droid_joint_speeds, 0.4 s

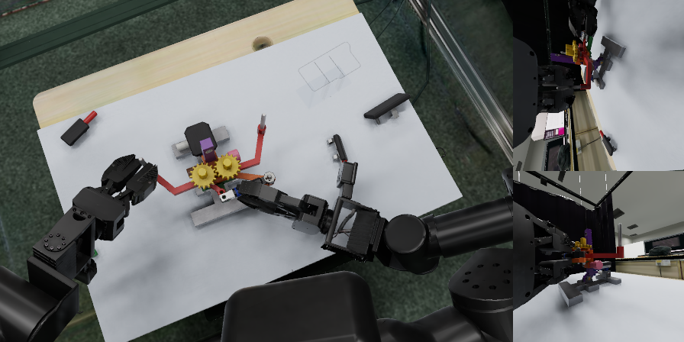R joints -37 -65 96 -129 -137 -28 33, 352 -33 106, 68 73 5, -1 8 -100, 18. L joints -73 79 -84 -131 -102 -23 -5, 455 124 155, 56 -63 -53, 75 66 0, 9. Camera 131 40 1046, 25 -12 -96, -39 -92 1

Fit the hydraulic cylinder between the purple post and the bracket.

[0.06, 0.06, 0.00, -0.04, 0.02, -0.18, -0.02, 1.00, 0.00, 0.01, 0.00, 0.00, 0.00, 0.00, 0.00, 1.00]
